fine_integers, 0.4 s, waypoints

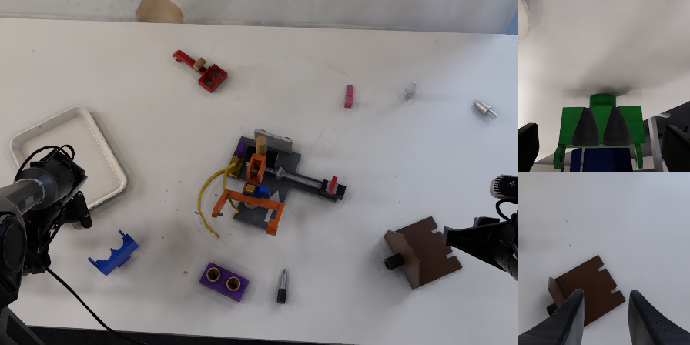R 227 -314 243, 58 -7 -81, -10 -99 2, 30. L 210 444 64, -33 59 -74, -88 -47 2, 87. Camera -1 -14 873, 43 4 -90, 6 -100 -2
22702,-31449,24327,29427,-1378,9457,2992,20969,44413,6364,-22588,13657,8812,8723

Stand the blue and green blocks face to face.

22578,-31624,24787,29289,-1496,9836,2993,22873,38861,8670,-21004,17434,6571,9638
